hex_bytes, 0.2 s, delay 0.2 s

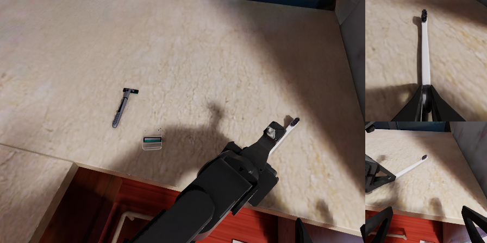R 238 404 62, 11 33 94, 99 -3 -10, 99. L 150 443 194, 55 67 50, 68 -1 -73, 11. Camera 456, 0 83 56, 100 1 0

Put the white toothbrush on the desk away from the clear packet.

80080080080080080003580D7FA7EF7E7808801A82
